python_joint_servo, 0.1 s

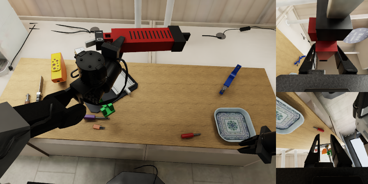R joints -20 105 -62 55 26 101, 232 -335 164, 6 48 -88, -84 49 21, 21. L joints -36 108 -67 -34 21 -89, 435 71 393, 96 -27 -8, 5 -12 99, 38. Camera 40 -6 774, 53 4 -85, 7 -100 0
right.servo_j([-0.344, 1.831, -1.076, 0.965, 0.446, 1.770])
right.gripper.move(0.021)
left.servo_j([-0.623, 1.890, -1.161, -0.601, 0.359, -1.553])
left.gripper.move(0.038)

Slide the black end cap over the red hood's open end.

right.gripper.move(0.022)
left.servo_j([-0.591, 1.862, -1.196, -0.578, 0.440, -1.576])
left.gripper.move(0.027)
